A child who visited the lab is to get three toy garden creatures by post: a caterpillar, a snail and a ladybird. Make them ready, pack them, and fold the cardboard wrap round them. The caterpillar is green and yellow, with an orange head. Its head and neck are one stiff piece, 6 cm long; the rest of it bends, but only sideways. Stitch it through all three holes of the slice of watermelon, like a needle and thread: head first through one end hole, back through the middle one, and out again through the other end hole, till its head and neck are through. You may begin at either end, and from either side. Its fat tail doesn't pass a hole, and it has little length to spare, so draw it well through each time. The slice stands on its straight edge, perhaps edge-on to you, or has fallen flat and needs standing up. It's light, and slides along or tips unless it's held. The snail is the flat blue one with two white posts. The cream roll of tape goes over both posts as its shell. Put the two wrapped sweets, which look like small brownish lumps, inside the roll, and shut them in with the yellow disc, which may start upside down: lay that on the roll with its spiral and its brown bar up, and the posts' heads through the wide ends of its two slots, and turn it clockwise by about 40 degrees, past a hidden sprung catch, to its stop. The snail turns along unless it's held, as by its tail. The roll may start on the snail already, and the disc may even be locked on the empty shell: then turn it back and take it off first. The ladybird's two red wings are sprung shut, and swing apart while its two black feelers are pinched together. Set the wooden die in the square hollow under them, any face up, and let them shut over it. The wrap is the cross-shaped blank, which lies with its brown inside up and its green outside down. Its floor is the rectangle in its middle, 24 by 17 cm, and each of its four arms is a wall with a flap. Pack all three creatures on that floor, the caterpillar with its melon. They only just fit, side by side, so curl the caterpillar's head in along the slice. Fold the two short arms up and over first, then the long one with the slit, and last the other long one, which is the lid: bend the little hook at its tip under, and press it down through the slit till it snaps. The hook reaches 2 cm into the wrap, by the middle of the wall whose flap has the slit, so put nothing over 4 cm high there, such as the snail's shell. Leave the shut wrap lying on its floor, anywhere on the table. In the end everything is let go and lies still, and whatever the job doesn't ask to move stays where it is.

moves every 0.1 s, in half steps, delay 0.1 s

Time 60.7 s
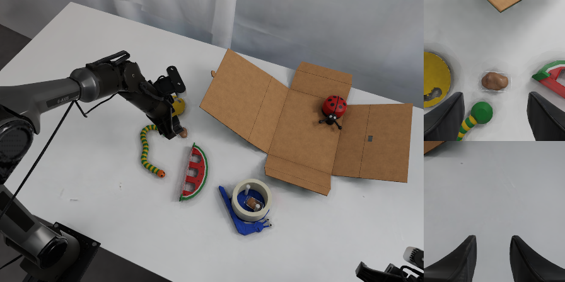C561 R582646266534578552584499446028 L475662358537592515539500408056

R502490504
R500490504
R500490504
R500490504
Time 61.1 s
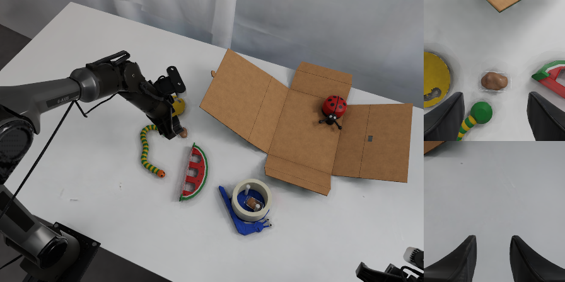C561 R582646266534578552584499446028 L475662358537592515538500408056

R500490504
R500490504
R500490504
R500490504
R500490504
R500490504
R500490504 L504518505500502500500
R502492504 L510538507500506500500
R502492504 L516550510500508500500
R500492504 L518554511501508497500
R500492504 L518550510
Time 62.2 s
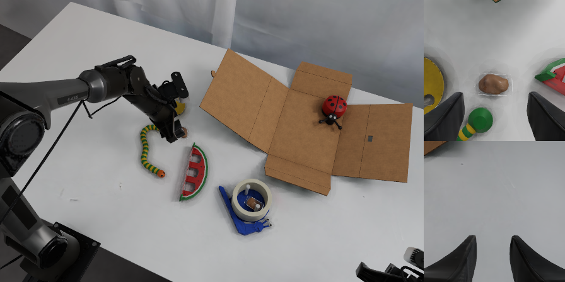C561 R582646266534578553584500446028 L477670358536593512533499406056

R502492504 L516544510
R502492504 L513542509
R500492504 L511544506
R502492504 L505532502
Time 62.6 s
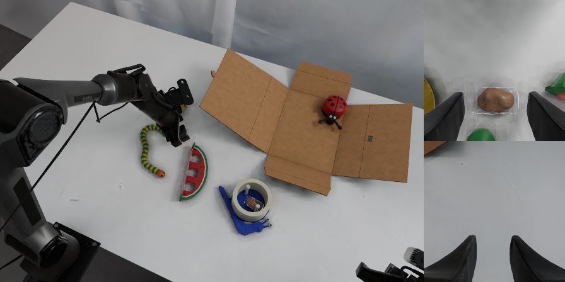C561 R582646266534578553584500446028 L479677360537592512531500405056

R502492504 L502518499
R502492504 L499508498
R502492504 L498504496
R502492504 L498506496
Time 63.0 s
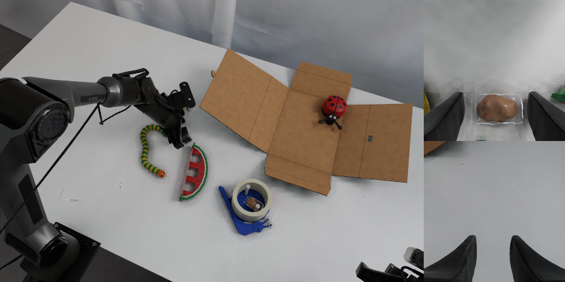C561 R582646266534578553584500446028 L480678360537592512531500405056

R500492504 L497506497
R501494502 L497504497
R501496502 L497504497
R501496502 L497504497
R501496502 L497504497
R501496502 L497504497
L497504497
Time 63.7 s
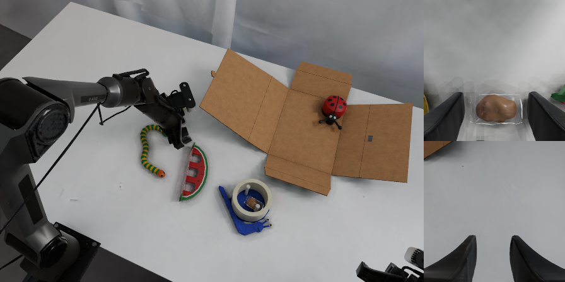C561 R582645266534577554584500446028 L480679360537592512532500405056

hold
R501496502
R501496502
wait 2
L500500500500500500495
L501500502500500500495
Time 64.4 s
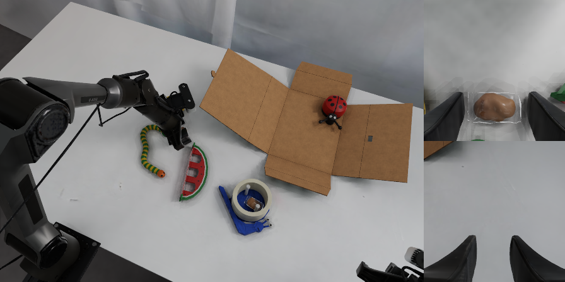C561 R582645266534577554584500446028 L480679360537592512533499405055

L501498502500500500492
L500498500500500500492
L501500502500500500492
L501500502500500500492
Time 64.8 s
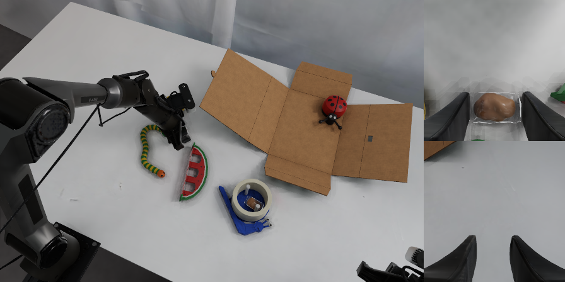C561 R582645266535577554584500446028 L480679360537592512533499405044

L500500500500500500492
L501498502500500500492
L501500502500500500495
L500500500500500500495
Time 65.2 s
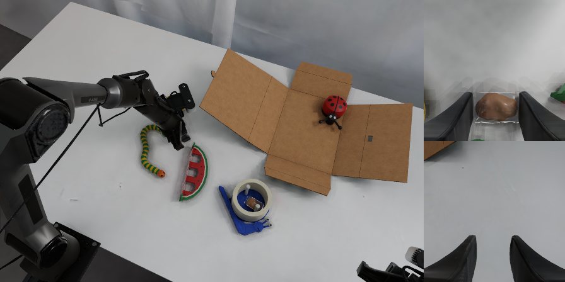C561 R582645266535577554584500446028 L480679360537592512533499405039

L501498502500500500506
hold
L500484500
L500468500
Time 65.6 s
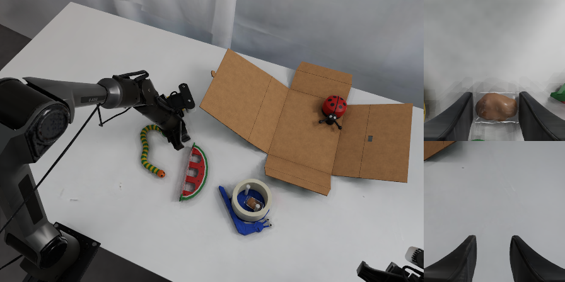C561 R582645266535577554584500446028 L480679360537592512533499405039

L513444485502512504500
L528424470504524505500
L551426444509544509500
L567434424510558513500
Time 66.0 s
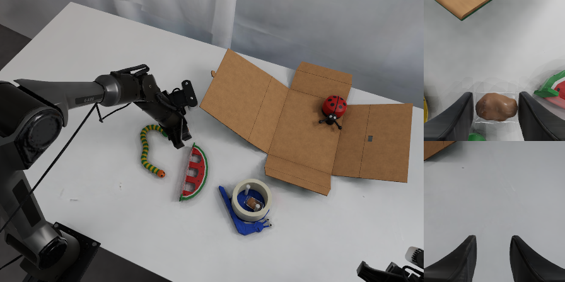C561 R582645266535577554584500446028 L482672356537592510525501403039

L572448413511566515500
L574454412511568515500
L572460413512570517500
L573462414514572516500
